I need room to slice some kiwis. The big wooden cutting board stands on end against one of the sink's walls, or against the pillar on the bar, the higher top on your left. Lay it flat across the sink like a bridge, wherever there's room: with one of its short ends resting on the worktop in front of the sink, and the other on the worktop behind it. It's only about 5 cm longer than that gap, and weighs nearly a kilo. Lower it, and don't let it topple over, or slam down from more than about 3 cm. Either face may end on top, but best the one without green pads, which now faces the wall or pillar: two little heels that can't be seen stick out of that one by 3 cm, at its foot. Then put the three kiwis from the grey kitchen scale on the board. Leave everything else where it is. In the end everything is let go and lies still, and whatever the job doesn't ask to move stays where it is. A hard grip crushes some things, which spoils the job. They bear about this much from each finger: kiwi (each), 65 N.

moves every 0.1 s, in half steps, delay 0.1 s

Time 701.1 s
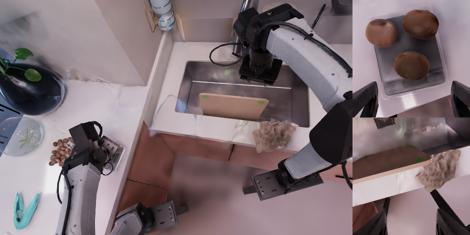C564 R540641331515599508587491451047 L401657290460587528558501581069

R473530492488558514500 L492498498503492506500
R471526495491558516500 L494502494500494504500
R470526497492560514500 L497504494
R469526498494560515500 L498502495
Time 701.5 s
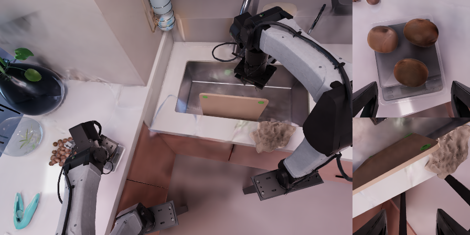C564 R535645331509600501572494431047 L400656290457586529555500583069

R469526498495560513500 L500502496
R467528498498560512500
R468532496499560511500
R469538498499562511500
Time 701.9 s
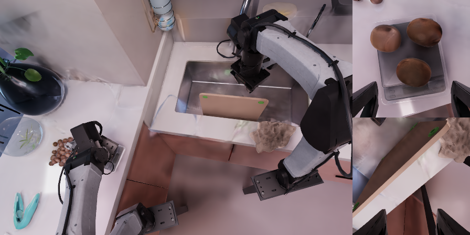C564 R530648333502600501551500414047 L400657290456586527554501584069

R471538502501562510500
R473542508503562506500
R475546511504562505500
R482536508503546502500
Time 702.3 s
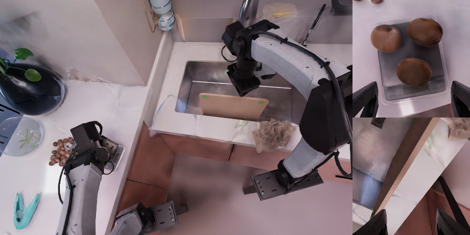C564 R524653335498600505525505403047 L400657290456586527554501584069

R492538509500536500500
R499538511499526497500
R502540508497522496500
R504538505497518494500
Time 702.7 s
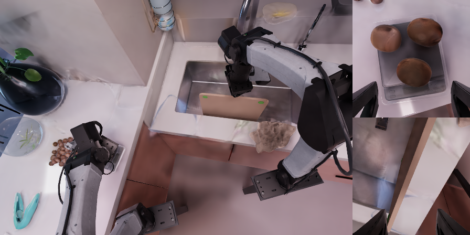C564 R521657339496600509508509401047 L400657290456586527554501584069

R506534501497514494500
R506530501497512494500
R508530498495512493500
R510530499495510493500
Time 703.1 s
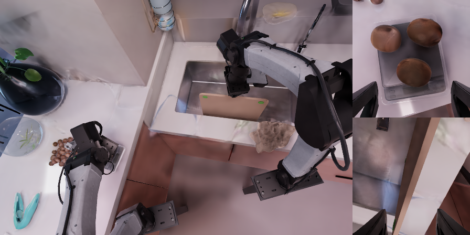C564 R520660341495599510502510401047 L400657290456585527554501584069

R511530497496510491500
R511524492494508490500
R512520491493506492500
R511516488493504492500
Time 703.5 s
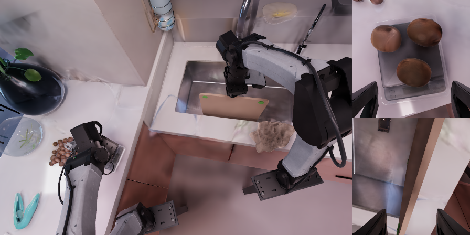C564 R520663342496599511499511401047 L400657290456585527554501584069

R513514489493504492500
R514514487493502492500
R512514486493502492500
R512512486493502492500
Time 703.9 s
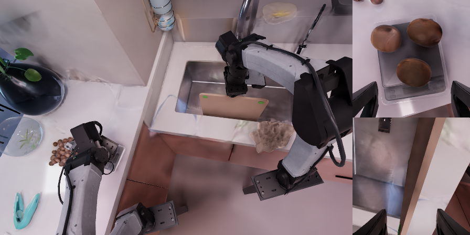C564 R520663342496599511498511401047 L400657290456585527554501584069

R509510489494502494500
R508506491496500495500
R504502493
R503500495
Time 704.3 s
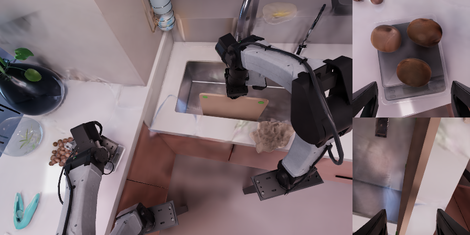C564 R521665341499600509498509400047 L400657290456585527554501584069

hold
hold
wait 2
R498520503499506502500
R497544505499514502500
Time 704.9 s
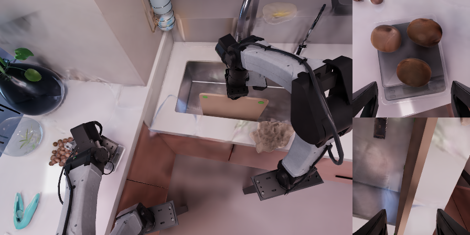C564 R522665340500600508498508400047 L400657290456585527554501584069

R497566510501514503500
R494572515503510502500
R493562521507506504500
R490536526509504505500
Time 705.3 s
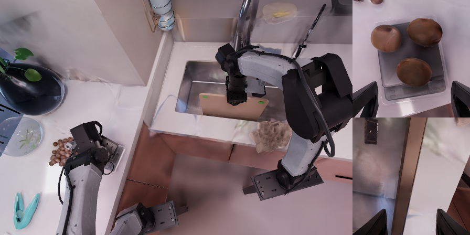C564 R523675339502600504493504400047 L400657290456585527554501584069

R490528526509502505500
R492524526509502505500
R496528519507502504500
R497528514
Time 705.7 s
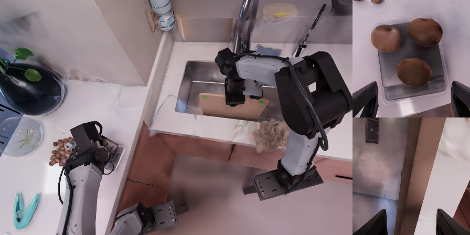C564 R522681340501600506493506400047 L400657290456585527554501584069

R496524516
R495520518
R496520516
R497520514
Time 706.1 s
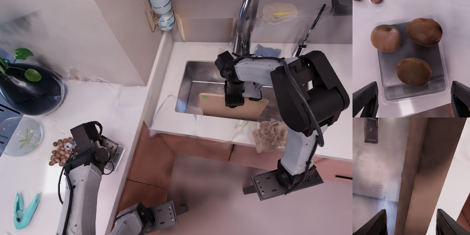C564 R522684341500600507493507400047 L400657290456586527554501584069

R498516512
R498510512
R497506510
R498504508
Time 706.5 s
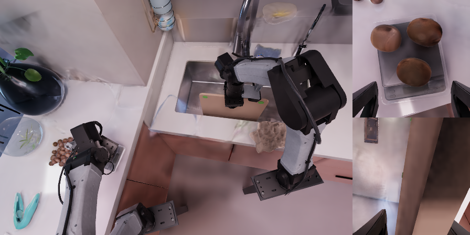C564 R521686341500600507493507401047 L400657290456586527554501584069

R498504508
R499502506
R499502506
hold
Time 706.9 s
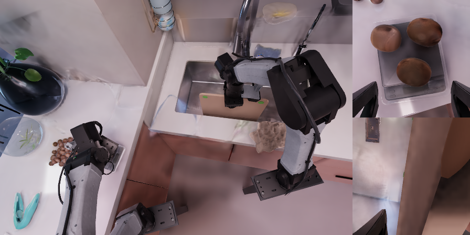C564 R521686342500600508493508401047 L400657290456586527554501584069

hold
hold
hold
hold
R500498500500500500460
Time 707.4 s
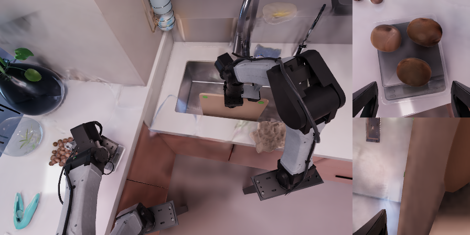C564 R521686342500600508492508401047 L400657290456586527554501584069

R498498499500500500460
R498498499500500500475
R499500497498496499492
R498498499500496500493
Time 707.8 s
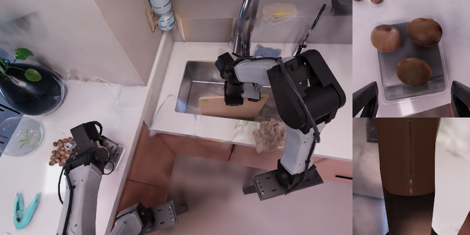C564 R521686343499600508491508401009 L400657290456586527554501584069

R497498498500496500493
R525474516
R551448536
R576440531501494498493
R594436525505492496493
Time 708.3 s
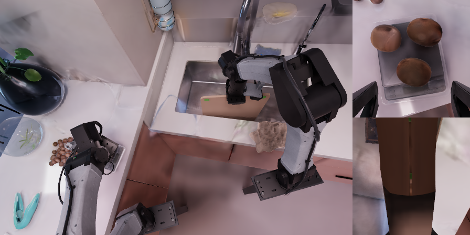C564 R525685344499600505492505400009 L400657290456586527554501584069

R582438518511488497493
R576442508514482499493
R573444504517478503493
R570448502517478503493
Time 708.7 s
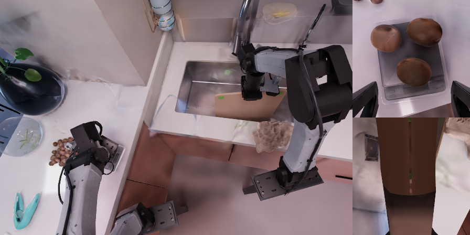C564 R540684343501600501494501400009 L400657290456586527554501584069

R569456528514470503493
R564462550511460501493
R551464561510458503493
R541468583508454502493
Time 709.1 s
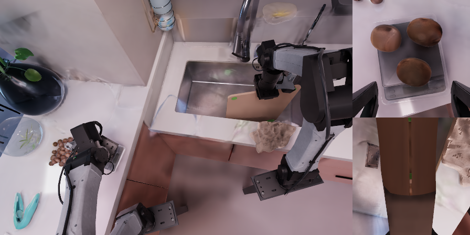C564 R552683343500600501505501400009 L400657290456586527554501584069

R531468596508452502493
R522466591508458502493
R521462585508454502493
R522460575506450501493
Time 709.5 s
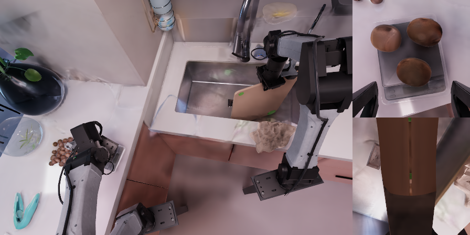C564 R558685354500600499526499403009 L400657290456586527554501584069

R523460561503444499493
R525462549503442499493
R525460537503440499493
R525458530501440498493
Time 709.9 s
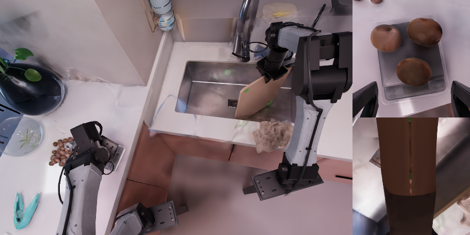C564 R562686362500600497549498413009 L400657290456586527554501584069

R526460528504440497493
R525462530506440497493
R523462529508440498493
R524464532510440499493
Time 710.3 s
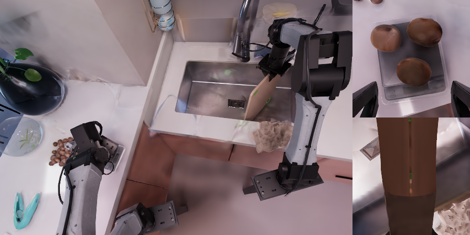C564 R565685362501600493571494430009 L400657290456586527554501584069

R522464531510438499493
R522466531513438498493
R519466527513438498493
R518466526513438498493
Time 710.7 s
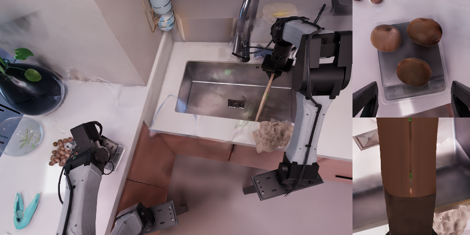C564 R569685362504600492588493453009 L400657290456586527554501584069

R516466525513438501493
R514464519512438500493
R513464510511440497493
R511462504509440496493
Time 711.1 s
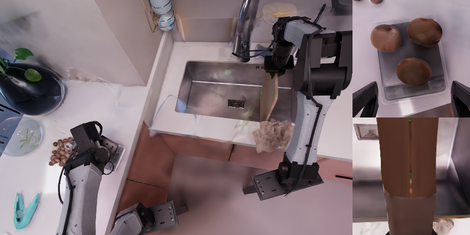C564 R572685363505600495598494481009 L400657290456586527554501584069

R507460499509440496493
R501458498509438496493
R494456494510438499493
R487454490510438499493
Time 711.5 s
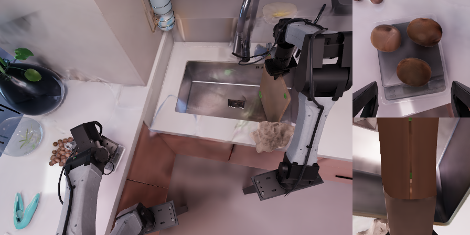C564 R576685362511599496599490508009 L400657290456586527554501584069

R478450486509436500493
R470446481509436500493
R458442476511434501493
R450440474512434500493
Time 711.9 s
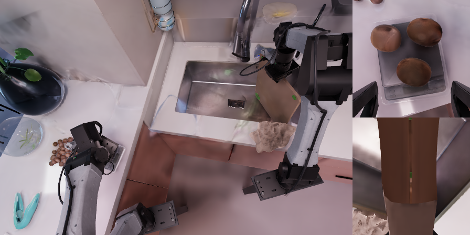C564 R576685358513599499593488534009 L400657290456586527554501584069

R443434470514436499493
R440430473518438496493
R436422475524440495493
R434418479529442493493
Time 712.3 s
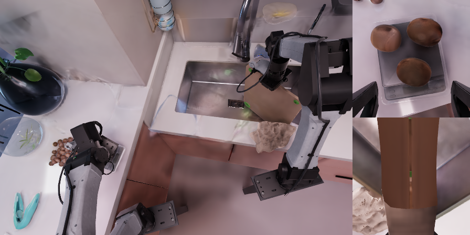C564 R568684349512599500578491562009 L400657290456586527554501584069

R457420503531460494493
R457414515535466495493
R453414517538468494493
R456416512539470492493
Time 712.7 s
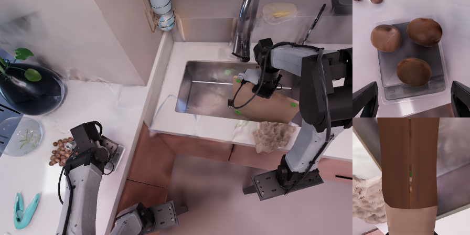C564 R559680342512599504561489579009 L400657290456586527554501584069

R436402503540468490493
R423394498542468491493
R414382498544472491493
R411374498548478492493
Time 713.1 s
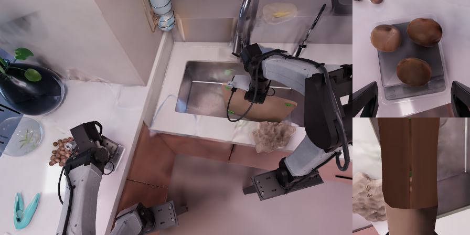C564 R546672336513598516541480589009 L400657290456586527554501584069

R414372507551486492493
R416372510552494493493
R426378518552500493493
R430376527555506496493
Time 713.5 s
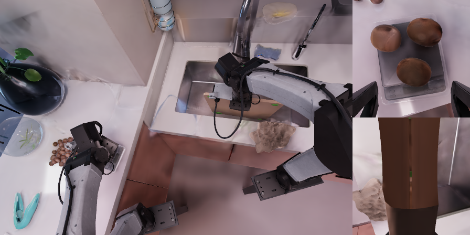C564 R532664330514596525526473593009 L400657290456586527554501584069

R440378537557508500493
R438376541558510503493
R433378542560510504493
R434384543560510504493
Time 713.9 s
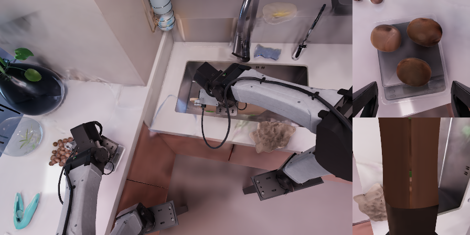C564 R521657326515593533520464591009 L400657290456586527554501584069

R428394542558510503493
R426400541558512503493
R431402541558512503493
R428402542563512503493
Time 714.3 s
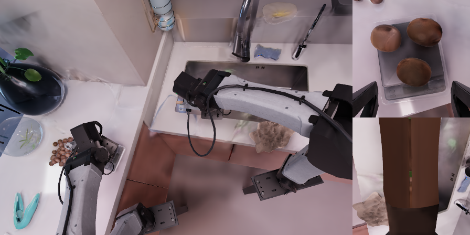C564 R508652324516590542515456589009 L400657290456586527554501584069

R423398546566512505493
R426398550569512504493
R423406555575512505493
R423412560582512505493
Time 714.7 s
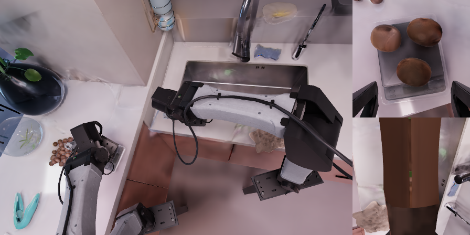C564 R495651321517585550511448585009 L400657290456586527554501584069

R434414564582514505493
R436426577589514504493
R439432585597512506493
R453420584594512509493
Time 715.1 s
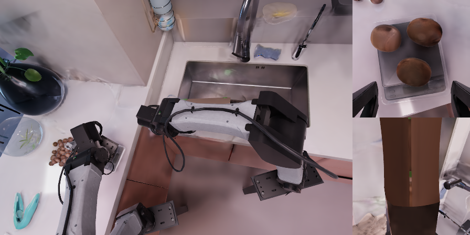C564 R485656321520577560505438578009 L400657290456586527554501584069

R454424591598510514493
R452428594602510518493
R450428593601508520493
R450434598600508522492
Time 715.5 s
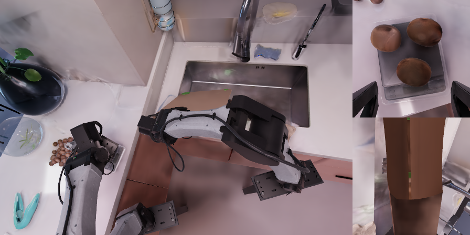C564 R483666326525566571498427569009 L400657290456586527554501584069

R451432599598506525493
R452426602598508530492
R453426604596510533492
R451422603594512537492
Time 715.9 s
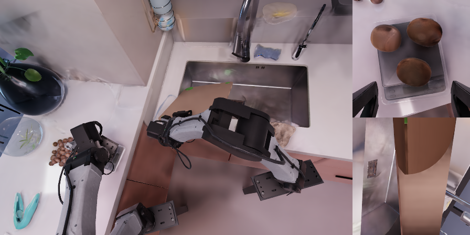C564 R484679333525555580488420559010 L400657290456586527554501584069

R450414598591512542492
R445390582586514546492
R438372569581514552492
R435360558576516557492
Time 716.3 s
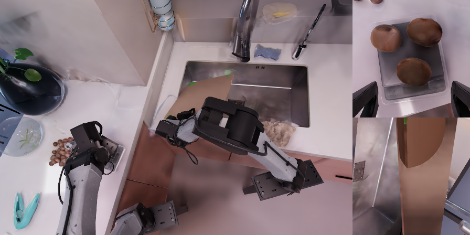C564 R487688339525546585480416551010 L400657290456586527554501584069

R431350549572518559492
R432348544569518562492
R431348541568518563492
R431348541568518566492
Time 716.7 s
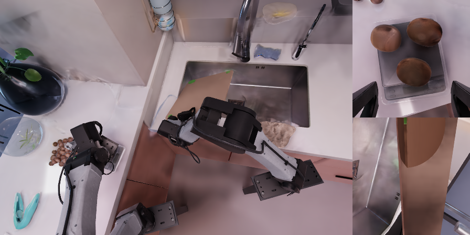C564 R487688341524543587476416549010 L400657290456586527554501584069

R431350541568520566492
R431350541567520568492
R432350540567520568492
R432350540567520568492
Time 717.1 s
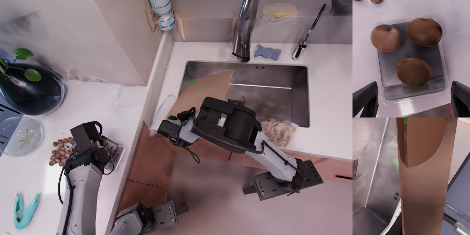C564 R487688341524543587475416548010 L400657290456586527554501584069

R432350540567520568492
R432350540567520568492
R500500500500500500492
hold
R497494501
R491470509515502506492
R487448515522502501492
R488448514523502499492
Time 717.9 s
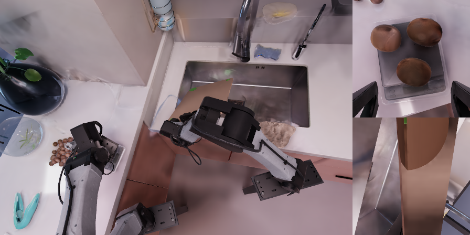C564 R488694339523551583476421556010 L400657290456586527554501584069

R488448514523502499492
R495424509524504502492
R502398501526506508492
R510376494528508511492
R516358493528510516492
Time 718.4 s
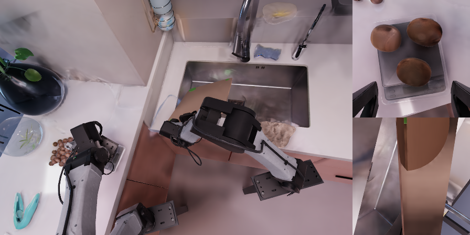C564 R488693338522552583475421556010 L400657290456586527554501584069

R519350499534516521492
R524346507539522524492
R530344508543526526492
R534344505544528527492
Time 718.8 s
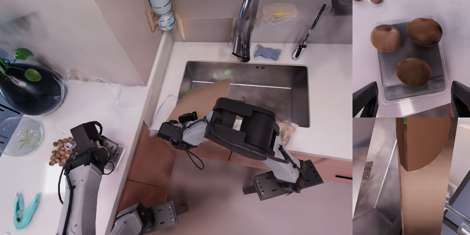C564 R488682333517554582478421557010 L400657290456586527554501584069

R535344503546528528492
R536344502550530530492
R537342503552530529492
R538340501554530530492
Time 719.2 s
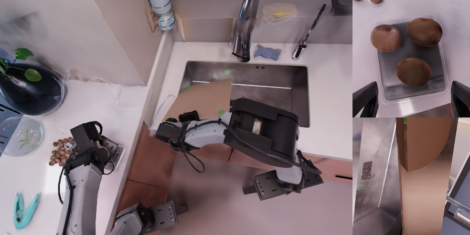C564 R489671328516555582488419557010 L400657290456586527554501584069

R536358513554528523492
R535352515557530525492
R533346514560532527492
R532352520561530523492
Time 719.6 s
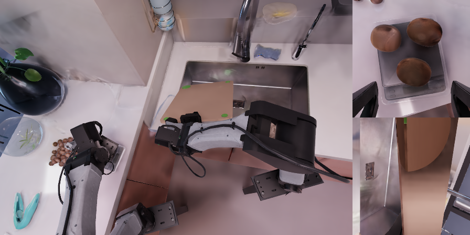C564 R492664322516555582498417556010 L400657290456586527554501584069

R525360530560526520492
R521370540561522518492
R519378543559520513492
R518382542558520512492
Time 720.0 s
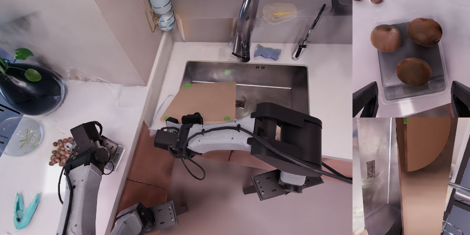C564 R492661320516555582502417555010 L400657290456586527554501584069

R519384540558520512492
R517388539557518509492
R516398537553514504492
R518418533548512497492
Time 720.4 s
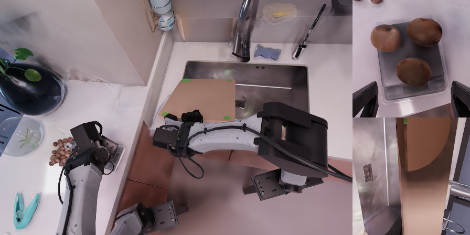C564 R492656321516551584510414550010 L400657290456586527554501584069

R519438527542510491492
R519454524535510490492
R516462520531508490492
R514466517526508490492
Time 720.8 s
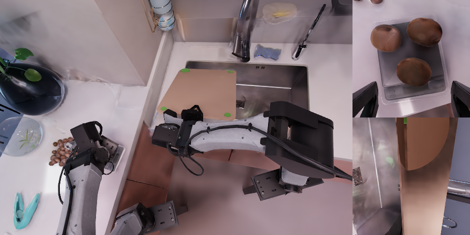C564 R492651323517545588512411543010 L400657290456586527554501584069

R513468514525506491492
R511468513524506490492
R513468514525506489492
R513468514525506489492
R513468514525506489492
R513468514525506489492
R513466514525506489492
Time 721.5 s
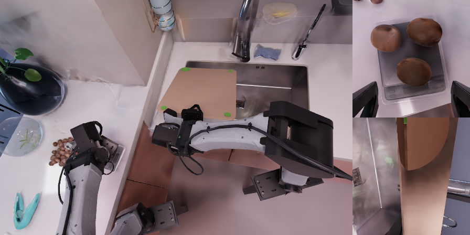C564 R492651323517544588513410543010 L400657290456586527554501584069

R513464514524506490492
R513460514525506491492
R500500500500500500492
R500500500
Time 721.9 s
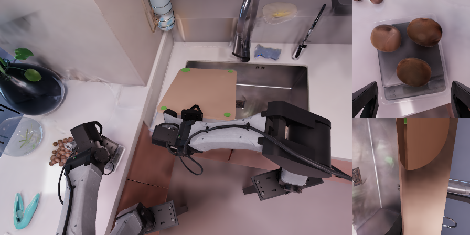C564 R492652323517544588513410543010 L400657290456586527554501584069

hold
hold
R503494502
R503492504505502498492
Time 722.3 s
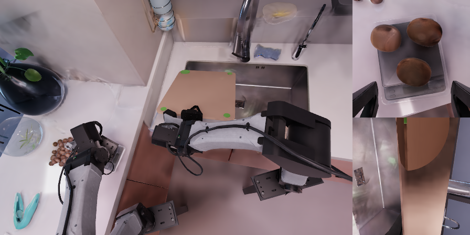C564 R492653323516547587513412545010 L400657290456586527554501584069

R504492505505502498492
R504492505505502498492
R505492503505502498492
R505492503506502497492
R507494504506496497492
R510500506509490496492
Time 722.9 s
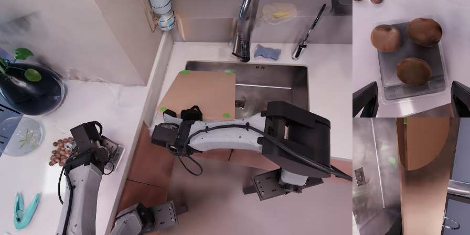C564 R492653323516547587513412545010 L400657290456586527554501584069

R512504507509486496492
R515502506511484497492
R511490509512484500492
R501480510515482506492
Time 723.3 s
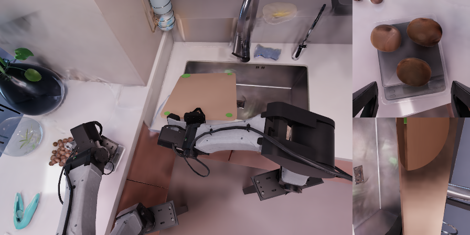C564 R495658323513546588503411546010 L400657290456586527554501584069

R497478510516482509492
R494482510516482512492
R491484511516482512492
R490486510515482513492
